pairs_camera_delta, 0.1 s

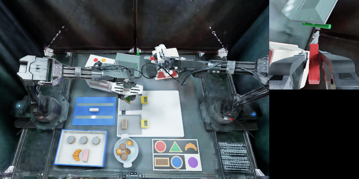R 106 -166 820, -38 -28 88, -36 -83 -42, 15. L -38 49 843, 1 42 91, -100 -8 5, 33. Camera 878, -1 -42 -91

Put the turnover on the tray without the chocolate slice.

R: position x=+9 y=-24 z=+3 rotation rx=-0.8 ry=-4.4 rz=+7.5 grip=-15 | L: position x=+1 y=-25 z=+22 rotation rx=+0.0 ry=-0.1 rz=-0.3 grip=-11
